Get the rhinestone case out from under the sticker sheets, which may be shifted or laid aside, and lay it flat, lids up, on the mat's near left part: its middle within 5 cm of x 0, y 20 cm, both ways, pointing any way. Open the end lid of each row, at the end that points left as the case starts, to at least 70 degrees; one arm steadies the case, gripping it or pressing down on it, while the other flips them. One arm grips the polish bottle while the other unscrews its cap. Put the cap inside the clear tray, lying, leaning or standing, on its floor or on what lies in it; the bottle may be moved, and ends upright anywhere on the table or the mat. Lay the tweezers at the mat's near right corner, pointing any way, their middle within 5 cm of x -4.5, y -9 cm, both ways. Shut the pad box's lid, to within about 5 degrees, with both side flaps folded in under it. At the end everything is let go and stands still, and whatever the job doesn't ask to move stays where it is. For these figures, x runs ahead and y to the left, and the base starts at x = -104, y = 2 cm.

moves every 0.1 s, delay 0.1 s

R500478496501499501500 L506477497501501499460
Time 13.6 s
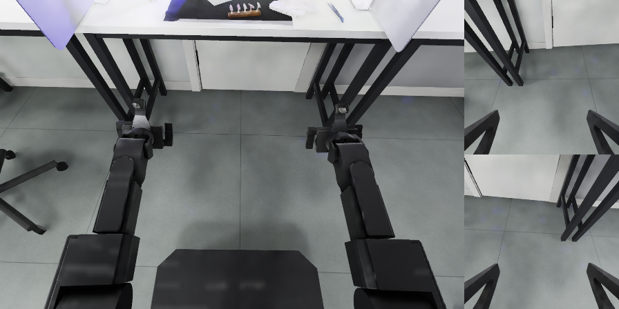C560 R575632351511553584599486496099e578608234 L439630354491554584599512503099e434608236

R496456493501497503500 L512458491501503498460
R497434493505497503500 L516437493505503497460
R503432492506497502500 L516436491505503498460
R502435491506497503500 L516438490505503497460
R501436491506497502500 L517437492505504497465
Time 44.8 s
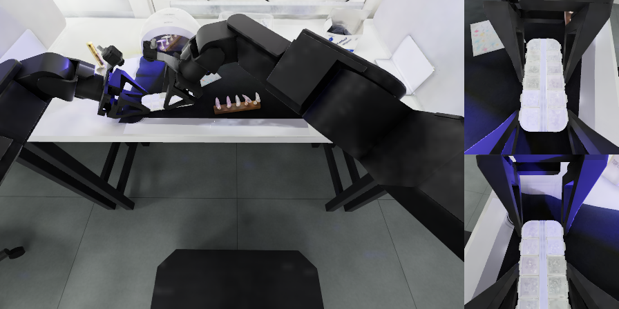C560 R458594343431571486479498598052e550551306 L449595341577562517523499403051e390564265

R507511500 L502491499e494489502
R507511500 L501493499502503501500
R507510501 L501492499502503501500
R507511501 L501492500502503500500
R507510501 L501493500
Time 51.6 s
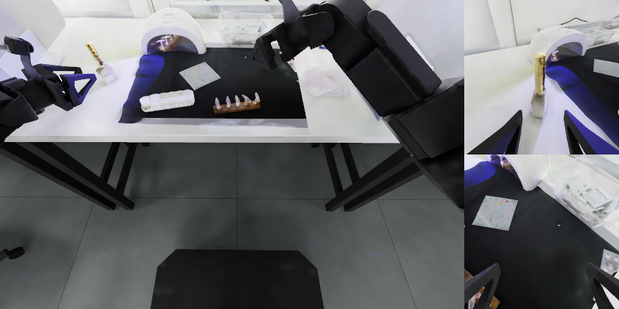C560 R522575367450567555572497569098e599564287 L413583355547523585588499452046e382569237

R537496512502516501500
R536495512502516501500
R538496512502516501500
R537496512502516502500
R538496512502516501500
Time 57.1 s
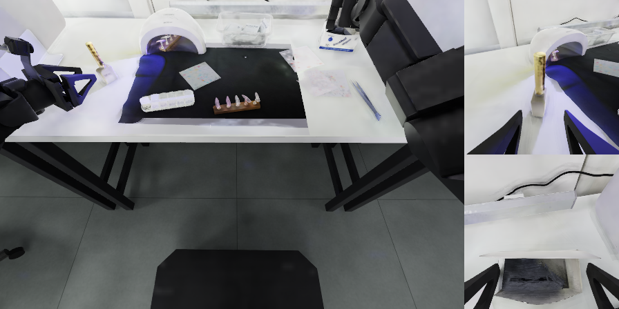C560 R583579406514561578598499482098e594558294 L413583354547523585588499452046e382569237

R500501500499500500469
R500500500500500500481
hold
R499502499
hold
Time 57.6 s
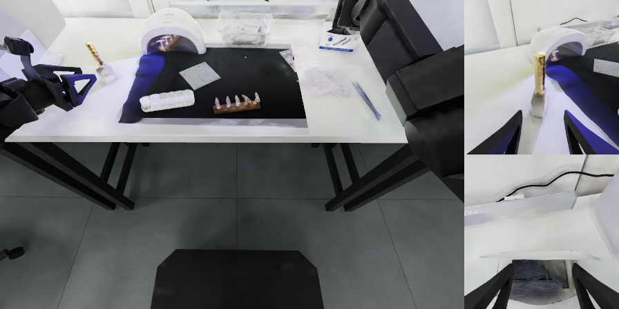C560 R583578406514561578598500482066e594558294 L413583354547523585588499452046e382569237

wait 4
R499504500
R497508500
R495511500
R493515499
R496515498
R499512498
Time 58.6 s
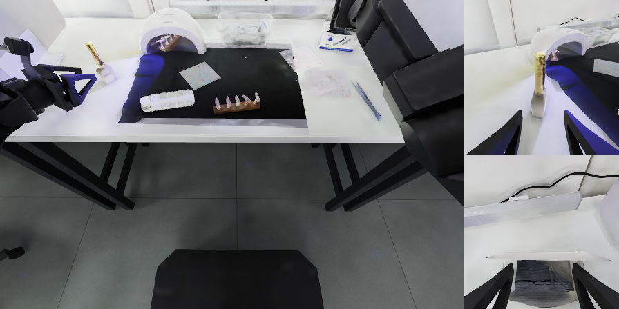C560 R581580406513560579599500483066e593559294 L413583354547523585588499452047e382569237

R501507499
R501507499
R500493497
R500480495
R500465495
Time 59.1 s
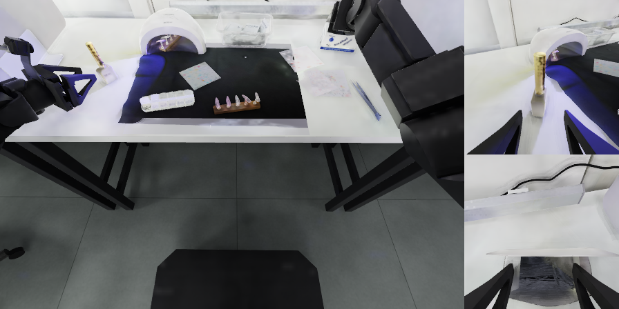C560 R581581405513564576598501482066e593558294 L413583354547523585588499452047e382569237

R499457496503499499500
R506460507504500498500
R509467517504500498500
R510482526
R511498529
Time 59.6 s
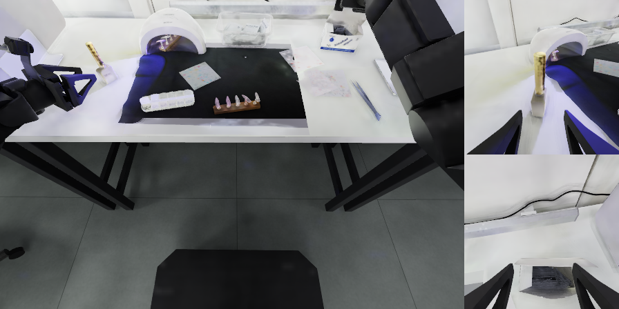C560 R582566409513560579599501483066e593553297 L413583354547523585588499452047e382569237

R504514519497502500500
R502522507497502500500
R501521494
R500523485
R498521482
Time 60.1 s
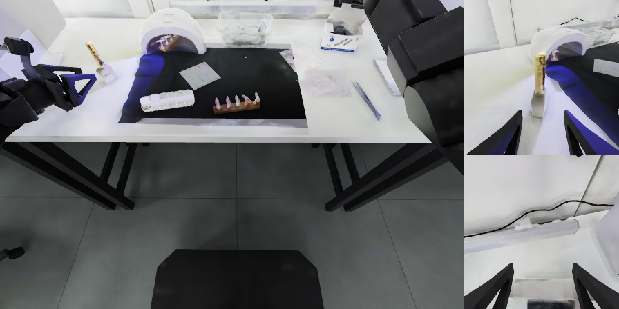C560 R582571413514561578598501482066e589549301 L413583354547523585588499452047e382569237

R500514485
R506504491
R506501495
R505502496
R506505495
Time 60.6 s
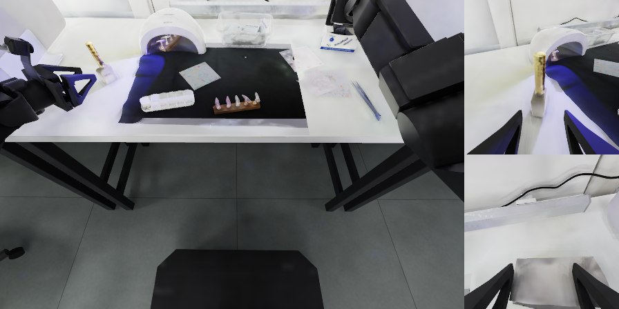C560 R579578409512562577599502483067e590556297 L413583354547523585588499452047e382569237

R507504495
R508503496
R507502497
R507504497
R507506496
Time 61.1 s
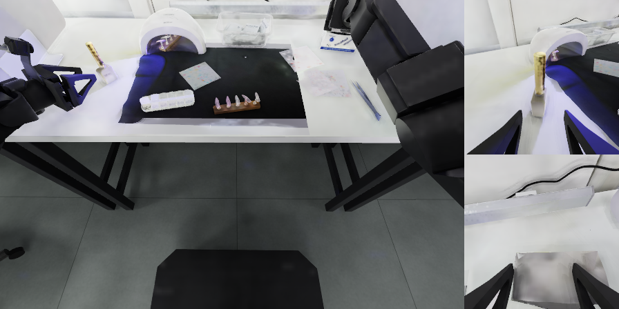C560 R579581407512562578599501483067e591558296 L413583354547523585588499452047e382569237

R507506496
R507505496
R507505496
R507505496
R507505496
R507505497
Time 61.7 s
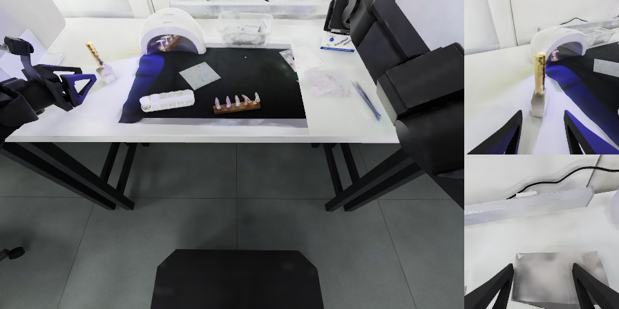C560 R579581407512561579599501483067e591558295 L413583354547523585588499452047e382569237

R506505497
R506504498
R505504498
R504504499
R503504499
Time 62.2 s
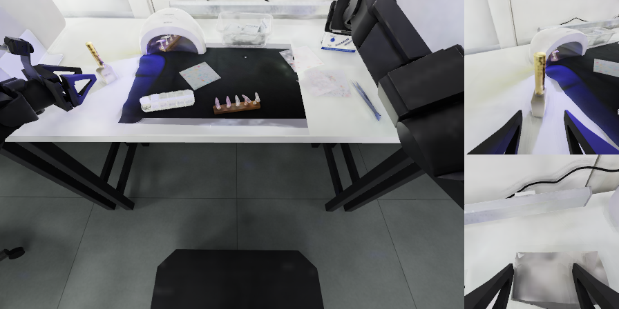C560 R579581407512560579599501484067e592559295 L413583354547523585588499452047e382569237

R503503499
R503503499
R502503499
R502503499
R501503499
R501503499
R501503499
R501503499
R501503499
R501503499
R501503499
R501503499
R501503499
R501489499499500500477
R501475498499500500477
R499473489502498500487
R493472483505496500500
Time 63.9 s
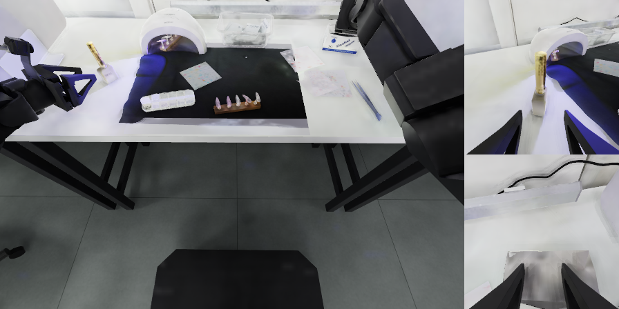C560 R583580404514564575598500481042e594559293 L413583354547523585588499452047e382569237

R491477474506494500500
R491478472507494500500
R491480470507494500500
R491479469507493501500
R490476470507493501500
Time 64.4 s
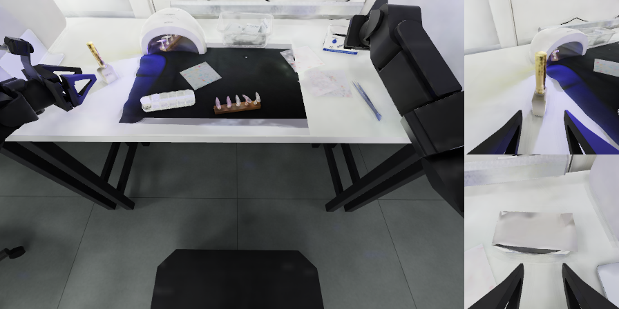C560 R585583388512565575599499485043e604567281 L413583354547523585588499452047e382569237

R491475470508494501500
R490478470507494502500e513512474
R489481469506493502500e512512473
R490481469507494502500
R492479469507494501500
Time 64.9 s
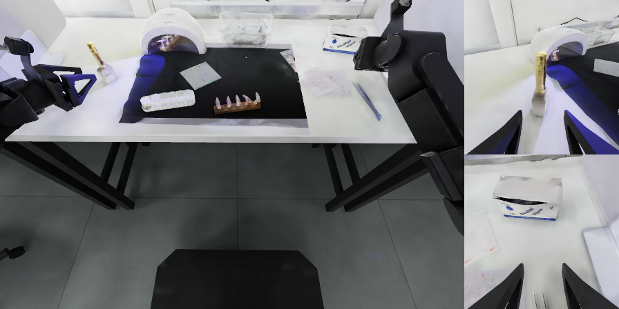C560 R587585369508563577600499491043e613574264 L413583355547523585588499452047e382569237

R492480468507494501500
R492480468507494501500
R491482467506493502500
R492482468506493502500
R493481471506494501500
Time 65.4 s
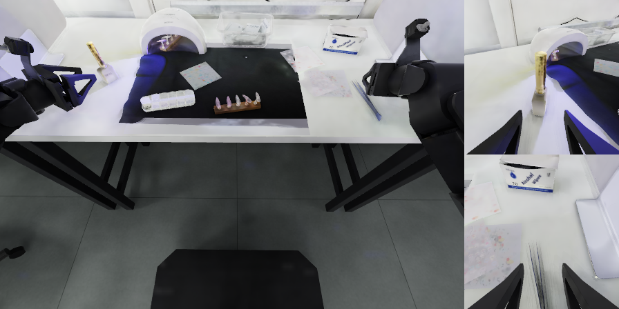C560 R588586353503562578600499497043e620576249 L413583355547523585588499452047e382569237

R492482476506495501500
R490481482506495502500
R489481492506496502500
R491481494506497502500e499503494
R490482494506497502500
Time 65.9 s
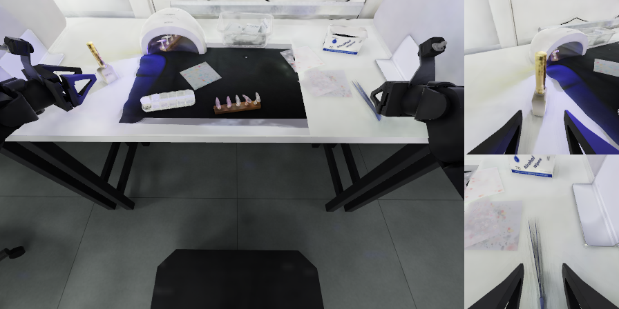C560 R589587342501561579600499500043e625575238 L413583355547523585588499452047e382569237

R490484492505497502500
R489484495505496502500
R492481497506497501500
R493482497505497501500
R490483496505497502500
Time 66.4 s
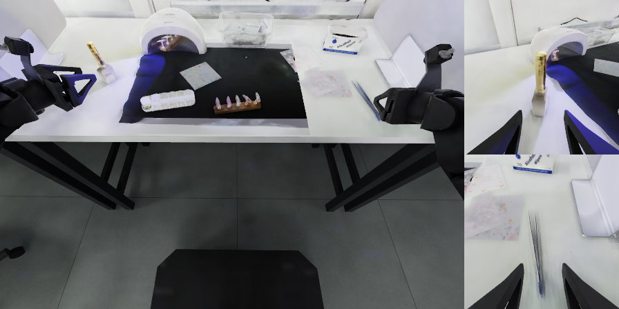C560 R590587337500561579600499501043e626575233 L413583355547523585588499452047e382569237

R491482497505497502500
R490483499505497502500
R491482503505498501500
R491482504505498502500
R489482505505497502500
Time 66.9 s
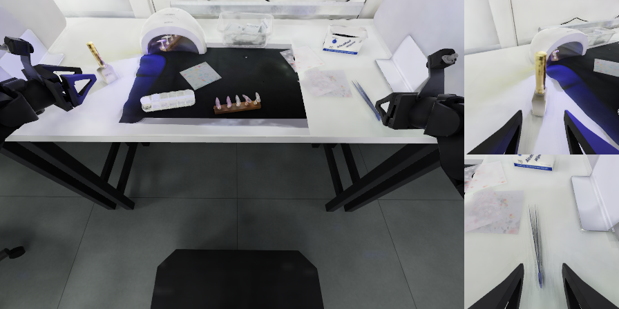C560 R590587335499561579600499502043e626575231 L413583355547523585588499452047e382569237

R490482504505497502500
R490483504505498502500
R493486504504499501500
R495491504
R496494503
R498498501
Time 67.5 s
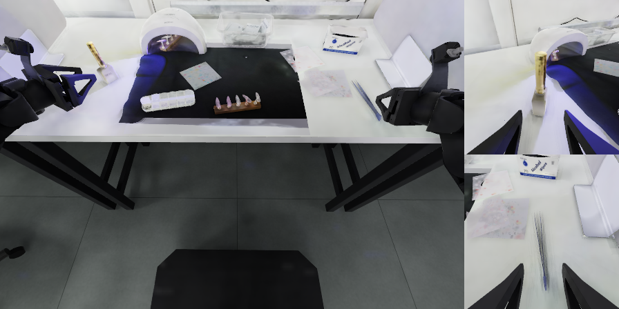C560 R588584335497558581600500504043e626575232 L413583355547523585588499452047e382569238

R498499500
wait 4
R499510510 L504508510
R499517519 L506515518
R503519517 L506515517
R506523513497502499500 L507505516
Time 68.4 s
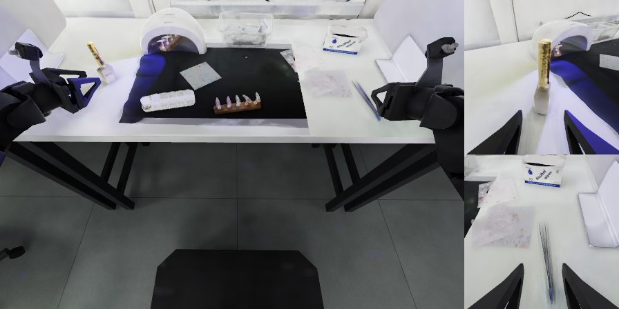C560 R586584340495555583600501505043e625576234 L414587357546524585588500453047e384571240

R506521512 L504501514
R505521513 L507500515
R505518511 L508501513
R506516508 L506500512
R505514506 L505499511
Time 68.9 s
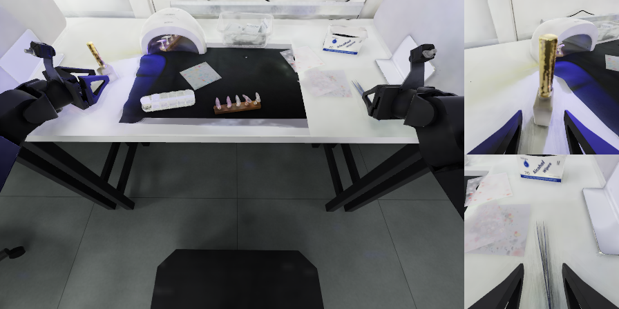C560 R587590345496556583600501504043e622578237 L416590362546524585588499453047e387572245

R505514504 L506498511
R504514503 L507499511
R504513504 L507499511
R504512504 L506499510
R504510503 L504498508
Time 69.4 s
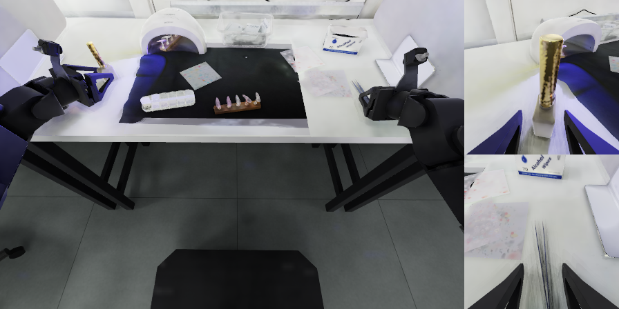C560 R587593347496556583600501504043e621579238 L417590365546524585588499453047e388573248

R505508501 L504497506
R504507500 L503497505
R504507500 L503497504
R504507500 L503497504
R504507500 L503497504
R503506500 L503497504
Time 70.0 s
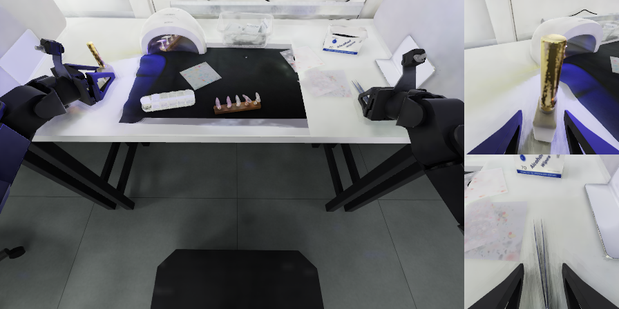C560 R587594347496556583600501504043e621579238 L417590366546524586588499453047e388573249

R502504500 L502498502
R501502500
hold
hold
hold
R500501500500500500460 L500500500500500500463
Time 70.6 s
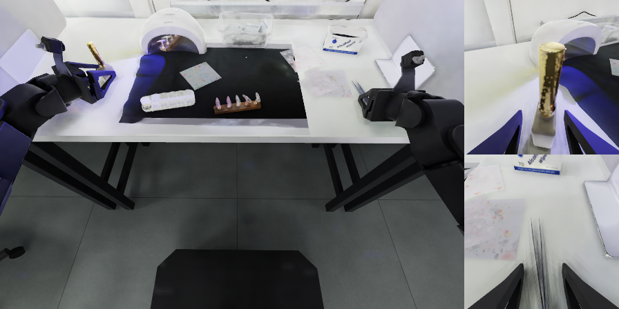C560 R588595347497557582600500503043e621579239 L418590367546524586588499453047e389573249

R500501500500500500460 L500500500500500500462
R500501500499500501470 L500500500500500500475
R500501499499500500491 L500500500500500500489
L500500500500500500489
L500500500500500500489
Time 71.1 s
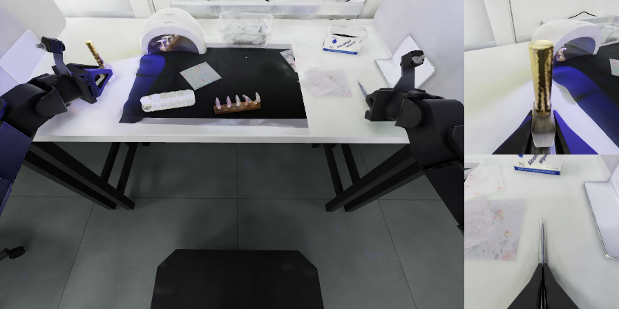C560 R588595347497557582600500504003e621579239 L418590367546524586588499453021e389573249

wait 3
R499487499 L500486500
R498475499 L500472500
R486474497502497500497 L510467500502502502490
R475474496505494500497 L518465501505503504490
R467483493504493500497 L527471501506504505490
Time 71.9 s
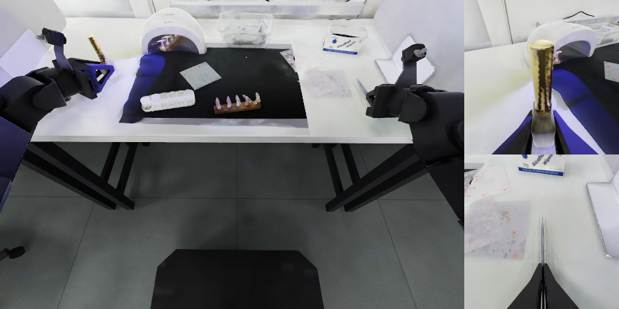C560 R584590346495559580600501506003e620579240 L422584367547526584587499451021e389573251

R464489491503493500497 L534480500506506506490
R459491491502492501497 L539484500505506505490
R458491491503492501497 L544485500505507504490
R460489492504493501497 L544484499505507504490
R460489491503493501497 L541484500505506505490
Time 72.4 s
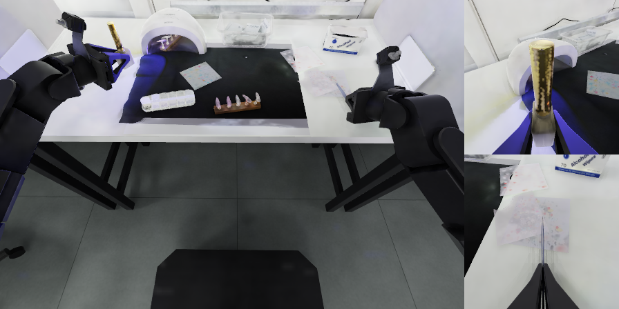C560 R569591342488559579599500515003e617581242 L436579367550526583583510446021e392574254

R460489491503492501497 L540485500505506505490
R461488492503492501497 L541487500505506504490
R462489492503493501497e482512507 L541489500505506505490
R460489491503493501497e480513507 L542490499505506505490
R459490490503493502497 L541491499505506504490
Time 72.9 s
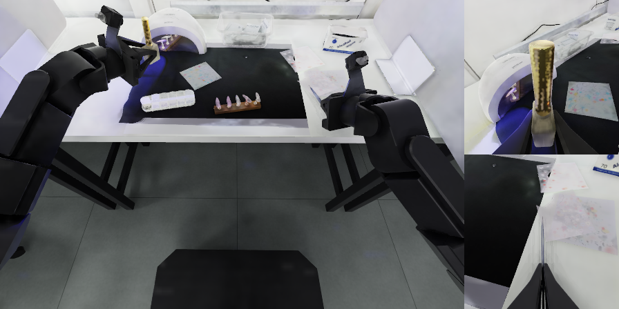C560 R551590337479560578597500526003e610586246 L455576368554526580577523440021e398577260

R460490490503492502497 L540492499504506504490
R465490492503493502497 L540495499504506505490
R467491493503493501497 L541495499505506504490e519507514
R477501494503495501497 L541496499504506504490e520507514
R486510497503498501497 L541497499504506504490
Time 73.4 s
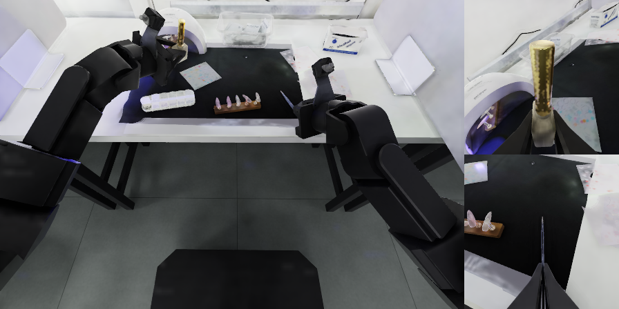C560 R536591334471559575594501535003e604590248 L471577369558527577570532436021e405579266

R496513499 L536497500504506504490
R498515498 L530497500503505503490
R500509499 L523498500503503503490
R500503500 L513499500
L511500500501502501490
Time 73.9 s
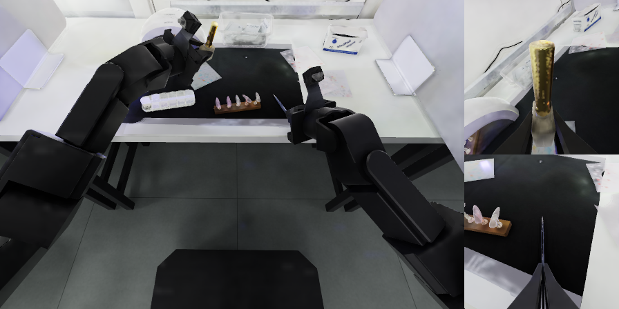C560 R534594333470557576593501536003e602592247 L487577368562527574562541433021e412580272

L510500501
L512499501501501501490
L511499500
L508499500501501501490
L507498501
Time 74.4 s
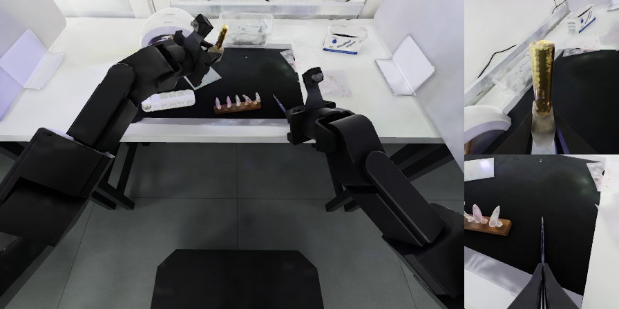C560 R534595333470557576593501536003e602592247 L492577368563528573560543432021e415580274

L508499501501502501490
L508499501
L504499501
L502499501
hold
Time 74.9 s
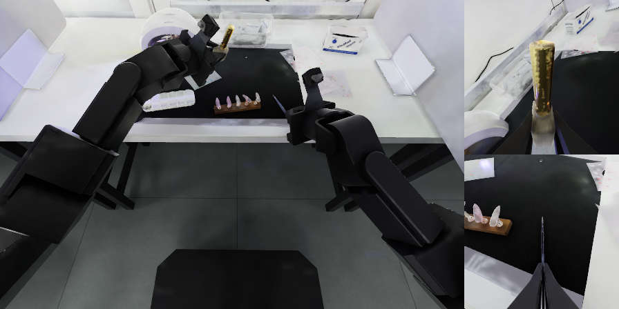C560 R534595333470557576593500536003e602592247 L494577368563528572559544432021e416580275

hold
hold
L500498500
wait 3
R500500500500500500533
R501500500500500500533
R500500500500500500526
R500500500500500500506
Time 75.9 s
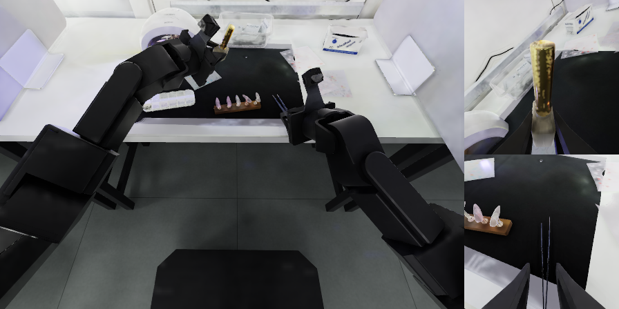C560 R534595333470557576593500536032e602592247 L494577369563528572559544432021e416580275

hold
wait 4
R501486499
R501473499
R499461499
R498451501504499501500
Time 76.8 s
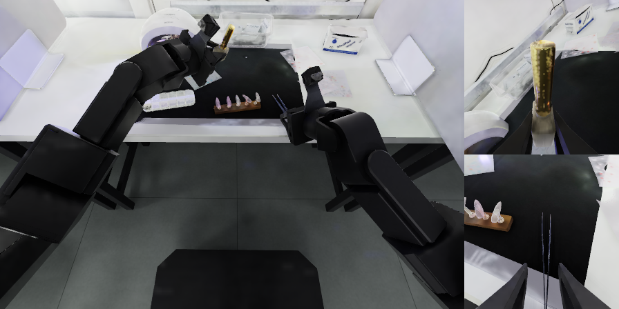C560 R534593332471561573593501537035e602591249 L494577369563528572559544432020e416580275

R496449505505499502500
R492454506505499502500
R487460508501495500500
R484464511498491497500
R480467517497490496500
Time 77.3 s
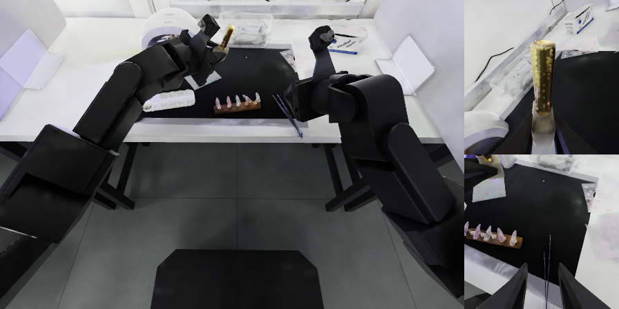C560 R532577334469562572592500539035e600587261 L494577369563528572559544432020e416580275

R478473520495490495500
R474482521493489494500e495462549
R477482523493490494500e498455548
R481481524494490492500
R484483525493492492500
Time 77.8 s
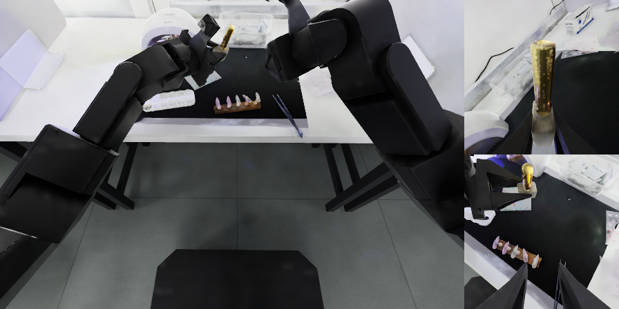C560 R519565342462572558582497557035e596571283 L494577369563528572559544432020e416580275

R480484524492491493500e489455537
R474482522492490494500e488449537
R484482524495492492500
R485486520494494495500
R486490515494495496500e490464519
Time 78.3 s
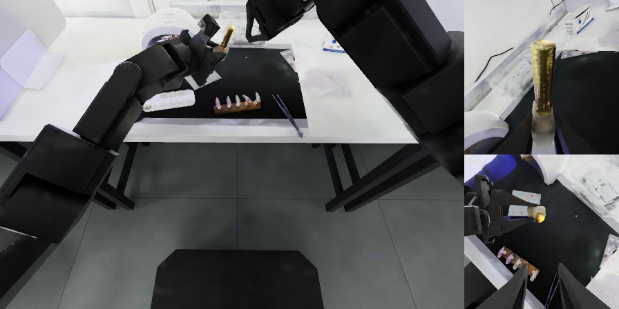C560 R510557353463583542571496570035e591552298 L494577369563528572559544432020e416580275

R491496508497497497500e500467512
R499493510500498496500
R499492508498497498500
R500494510497499498500e500472507
R497492508498499498500e500467508
